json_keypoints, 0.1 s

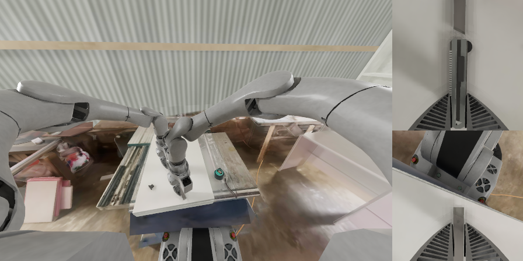R 205 100 79, 0 0 -100, -51 86 0, 18. L 378 203 76, 0 -1 -100, -52 86 0, 23. Base. Camera -114 24 674, 84 0 -55, 0 -100 0
{"right": {"points": [204.0, 99.5, 199.3, 214.2, 83.4, 79.3, 194.9, 115.8, 79.3]}, "left": {"points": [378.7, 204.1, 195.6, 367.4, 221.5, 75.5, 389.6, 184.9, 75.7]}, "base": [0.0, 0.0, 0.000]}

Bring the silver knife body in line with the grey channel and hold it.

{"right": {"points": [208.5, 101.2, 199.0, 217.3, 87.9, 79.0, 200.7, 114.9, 79.0]}, "left": {"points": [378.7, 204.0, 195.6, 369.1, 218.7, 75.6, 387.9, 187.8, 75.7]}, "base": [-0.2, 0.2, 0.001]}
